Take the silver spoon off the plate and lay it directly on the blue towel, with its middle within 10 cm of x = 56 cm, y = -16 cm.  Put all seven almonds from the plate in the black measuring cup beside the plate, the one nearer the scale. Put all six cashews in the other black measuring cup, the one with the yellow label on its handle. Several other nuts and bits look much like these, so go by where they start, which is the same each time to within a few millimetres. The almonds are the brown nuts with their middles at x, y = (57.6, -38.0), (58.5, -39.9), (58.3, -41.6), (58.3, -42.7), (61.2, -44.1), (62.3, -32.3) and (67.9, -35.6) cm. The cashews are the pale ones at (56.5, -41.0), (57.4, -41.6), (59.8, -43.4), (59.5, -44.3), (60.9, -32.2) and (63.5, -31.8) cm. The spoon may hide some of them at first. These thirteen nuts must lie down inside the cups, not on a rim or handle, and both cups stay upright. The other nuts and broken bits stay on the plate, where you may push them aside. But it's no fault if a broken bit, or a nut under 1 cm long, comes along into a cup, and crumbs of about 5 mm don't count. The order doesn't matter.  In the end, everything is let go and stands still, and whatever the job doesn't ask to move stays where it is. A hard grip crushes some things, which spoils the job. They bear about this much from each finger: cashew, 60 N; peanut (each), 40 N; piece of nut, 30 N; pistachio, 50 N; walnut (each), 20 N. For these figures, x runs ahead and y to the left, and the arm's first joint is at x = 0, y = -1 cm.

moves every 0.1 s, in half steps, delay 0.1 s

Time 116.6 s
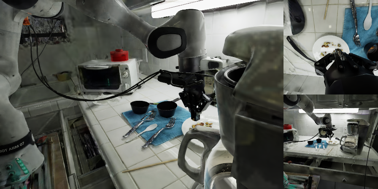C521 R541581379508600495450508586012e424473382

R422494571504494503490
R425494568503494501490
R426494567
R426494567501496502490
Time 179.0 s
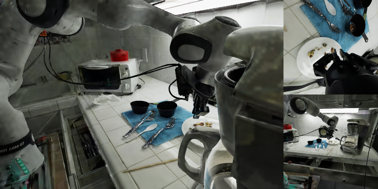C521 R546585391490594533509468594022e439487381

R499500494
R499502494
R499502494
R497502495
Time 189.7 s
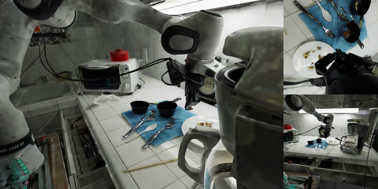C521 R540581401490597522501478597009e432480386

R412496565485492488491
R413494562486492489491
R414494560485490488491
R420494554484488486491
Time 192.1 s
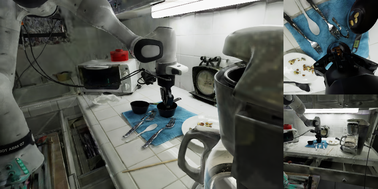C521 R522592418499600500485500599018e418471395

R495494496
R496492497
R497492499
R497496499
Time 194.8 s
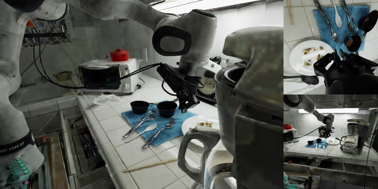C521 R535581394490596527470471591018e429476382

R549514495520492503500
R543514505518492504500
R538514508517492503500
R536512509517494503500
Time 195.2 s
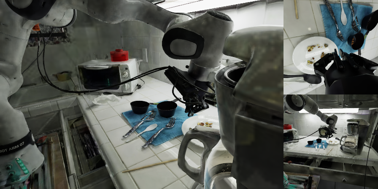C521 R540582390488594531468467589018e434481379

R532510506517494503500
R527506509517496503500
R525506510514496502500
R524508512514496502500
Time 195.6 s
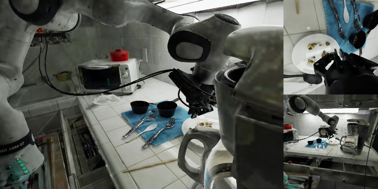C521 R543584389488593533467465587018e437485378

R521506514513496503500
R517506516513496503500
R516504514513498503500
R514502513513498503500
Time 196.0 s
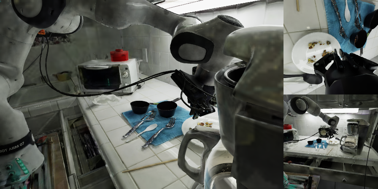C521 R544585389487593534466464587018e438486378

R511500512513498503500
R511500512513498503500
R512500510509498500500
R510500506506498499500
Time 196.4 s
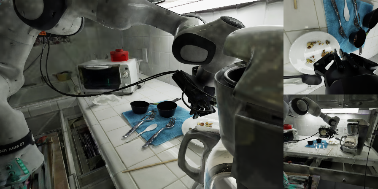C521 R544585390486592536466461586018e439488377

R506500504
R502498504
hold
hold
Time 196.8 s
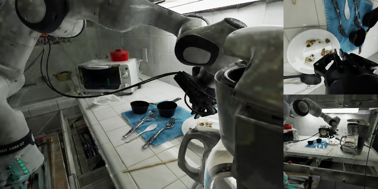C521 R546585391486591539466459585018e440489377

hold
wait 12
R497502499500500500506
R496504497500500500506
R498514496
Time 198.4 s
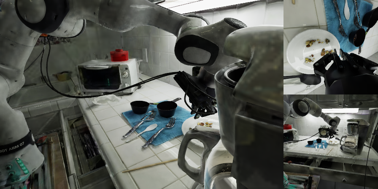C521 R545585391486591539466459584022e440489377

R501520497
R504528498
R510532497
R514536497
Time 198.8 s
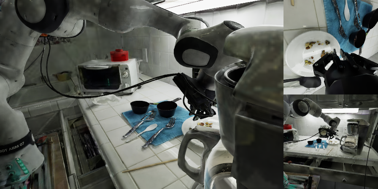C521 R544587391485591539466458584024e440489377

R520540499
R521536498
R522534500
R523532502
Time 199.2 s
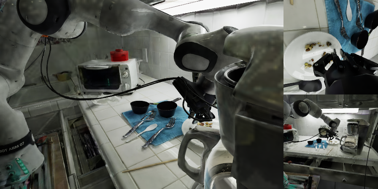C521 R543590390484591538466458584024e441490377

R523526502
R523522502
R524518503
R525514505
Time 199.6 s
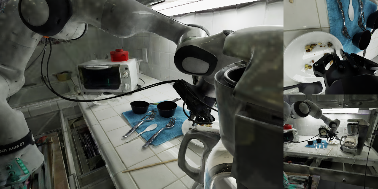C521 R544592390484591538466459585024e442491377

R523512506
R525508505
R528504506
R525502505
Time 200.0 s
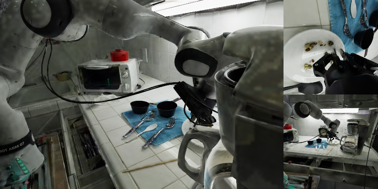C521 R545593391485591538466459585024e442492377

R523502506
R521502505
R517500503
R513500503
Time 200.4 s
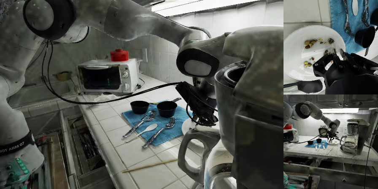C521 R547594391486591538465460584024e443494377

R510500502
R510500502
R508500503
R507500501
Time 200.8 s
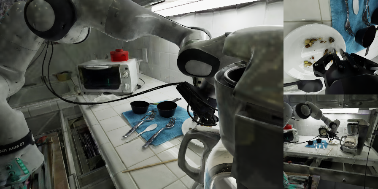C521 R548594391487592538464460584024e444494377

hold
hold
hold
R496498502
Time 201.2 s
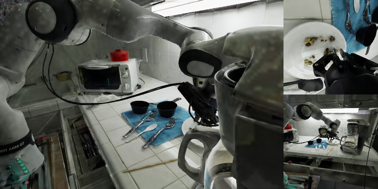C521 R549594391487591539465459584024e444496377

R496498502
R496498502
hold
hold
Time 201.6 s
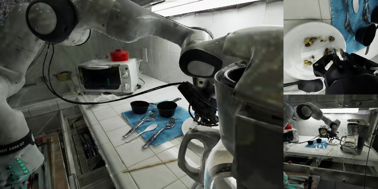C521 R549594391486591539466459584024e445496377

hold
R497502499
R497506499
R497508499
R497510499
R497512499500500500488
R497512499500500500488
R498514501500500500491
R500514500
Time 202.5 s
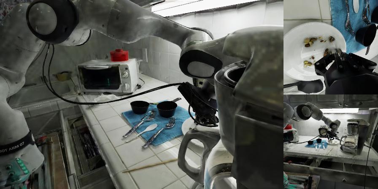C521 R549594391486591539466459584012e445496377

R500514500499500498487
R500516500499500498487
R500514500499500498491
R500514500499500498491
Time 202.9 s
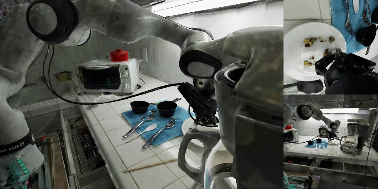C521 R549594391486591539466459584009e445496377

R500514500499500498491
R500514500
R500502500
R500492500
R500468500
R500444500
R500436500
R497434499
R493448499
R489464497
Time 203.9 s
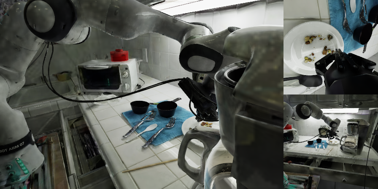C521 R550590392488591539465459584009e444495377

R489474497
R488480495
R488480495
R489480497
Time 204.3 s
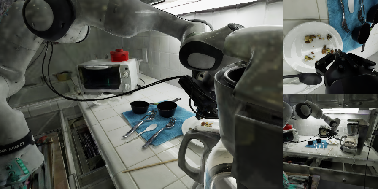C521 R550588392488591539465459584009e443494376

R491480496
R493484495
R496490493
R496498493
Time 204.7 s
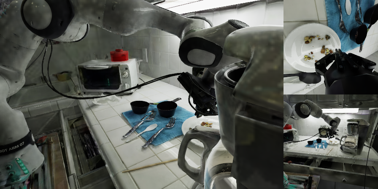C521 R549585392487591539466459584009e443493376

R497504495
R498506496
R499506498
R499506498
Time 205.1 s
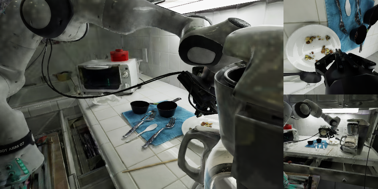C521 R549585391487591539465459585009e442492376

R500504500
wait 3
R497494504498502501491
R492488506496504502491
R469478523490512503491
R448466538486518503491
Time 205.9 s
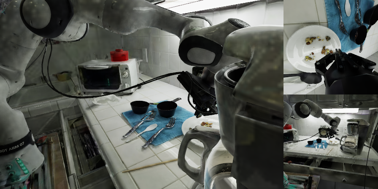C521 R548585391486591538467459585009e442491377

R449468537487516500491
R437474543486518498491
R426484544486520498491
R420494545484522499491
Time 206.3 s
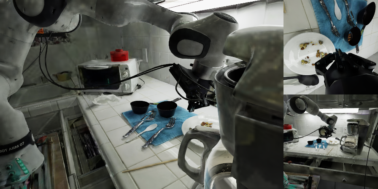C521 R542582397486593533475464590009e436484381

R411496550483522497491
R410496553483522497491
R409494551485522497491
R409494551487522496491
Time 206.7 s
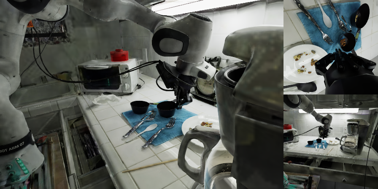C521 R531582405488595527484471595009e427475385

R408492549486522494491
R412492547486522494491
R410492548486524494491
R411492550486524494491
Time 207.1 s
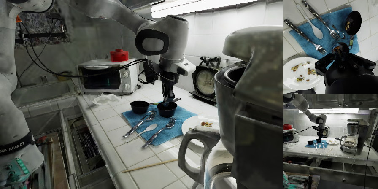C521 R518582414490597521494479598009e417468387

R415492548486522494491
R415492550487522491491
R416492552487524491491
R421490552488522490491
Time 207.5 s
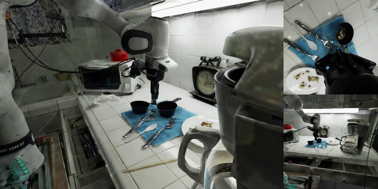C521 R506582421492599514505487599009e407463387

R423490551487526491491
R428490548487526491491
R449490537491522491491
R468502525490522489491
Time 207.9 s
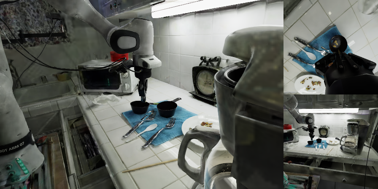C521 R494582428494600506517495598009e400460386

R485514514490524489491
R494526510493520490491
R498532510495514491491
R504532512498508492491
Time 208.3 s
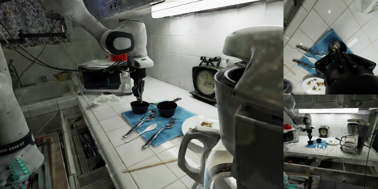C521 R491584430497600501527500596009e398459386

R507528510499504494491
R511526512
R511524512
R512524514
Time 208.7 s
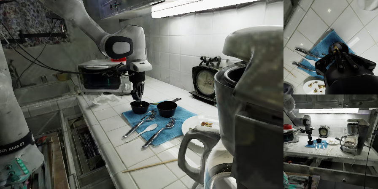C521 R490588429498600500529501596009e399460387

R511524512
R509520513
R510514515502502495514
R510508515502502495508
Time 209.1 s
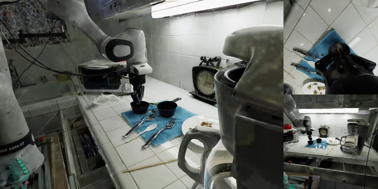C521 R490591429498600499529501596009e400460388

R510504515502502495508
R510502515502500495505
R509502513
R506502512
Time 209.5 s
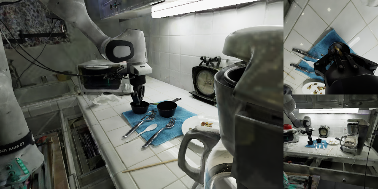C521 R491591430499600500530501596017e400460389

R504504507
R502502504
hold
hold
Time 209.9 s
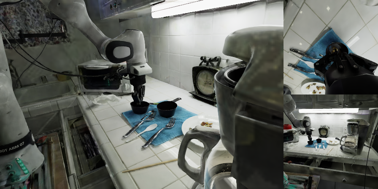C521 R491591431500600500530500596016e401460389

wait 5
R500488500
R500478500
R500450500500504500500
R499424498501506502500
R501426493499514503500
R501438484497520504500
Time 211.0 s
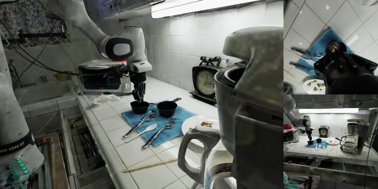C521 R492587431502600501531499595016e399460388

R518462460497522504489
R535480437498524505489
R535490437498520505492
R542492429496518506500
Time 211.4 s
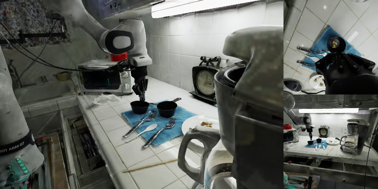C521 R495581427503600500541498591005e397459385

R548496431496518506500
R555498427496518506500
R542498445498514505495
R545500443499514507514
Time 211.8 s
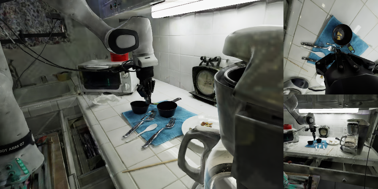C521 R502581417504600499549499587004e399459384

R549498441499514507500
R556498433499516507500
R543498449502512508492
R545500448502512508486
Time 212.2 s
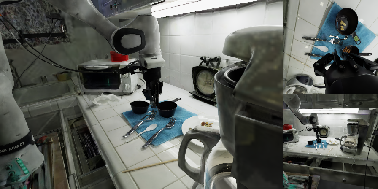C521 R509581407504600498556500583017e403461384

R547500447504514507489
R556500438504516507500
R543500453504510507500
R546500450505510509500
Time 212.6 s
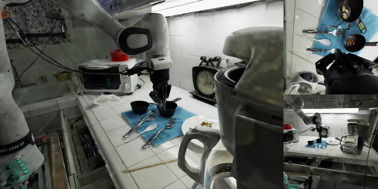C521 R516581398505600496562500578005e407462384

R548500449505512509495
R556500438506514508514
R545500452505508506500
R548502449505508506500
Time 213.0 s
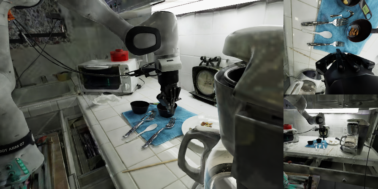C521 R523581389504600496568500573008e412465385

R550502448505510506492
R557500440505512506486
R546500454506508508490
R549502450506508508500
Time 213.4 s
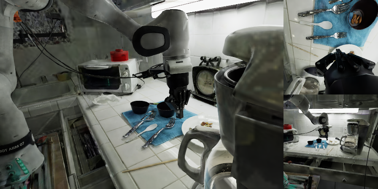C521 R530581380505600495573500568005e417468384

R552502449505510506500
R561500440505512506500
R547502456505508506495
R546506458507508505514
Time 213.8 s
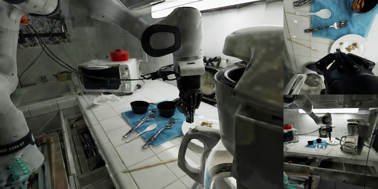C521 R537580371504600494578500563004e422471383

R545508466507508505500
R544508467507508505500
R540508468507508505492
R535512480507506505486
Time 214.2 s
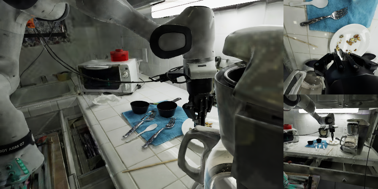C521 R543581365504600494581500558017e427475383

R529516490507504505490
R524518499507502505500
R521516501507502505500
R519516502507502505500
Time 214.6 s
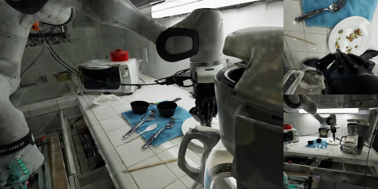C521 R547584362504600494583500556005e431479382

R514512502507502505495
R513512503507502505514
R512512505507502505500
R508508507507502505500
